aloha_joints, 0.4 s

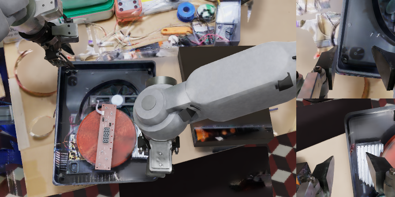R joints 36 65 -89 114 -1 -9 -62, 310 -26 118, -1 0 -100, 16 99 0, 43. L joints -40 -72 116 -56 -68 1 53, 602 158 118, -2 -30 -95, -100 3 1, 43. Camera 106 33 1028, 36 -6 -93, -17 -99 0
[-0.701, -1.254, 2.026, -0.976, -1.180, 0.010, 0.927, 0.49, 0.622, 1.138, -1.562, 1.992, -0.023, -0.150, -1.090, 0.49]

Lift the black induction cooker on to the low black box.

[-0.640, -1.296, 1.993, -0.836, -1.134, -0.077, 1.011, 0.50, 0.615, 1.146, -1.564, 2.023, -0.029, -0.192, -1.086, 0.50]
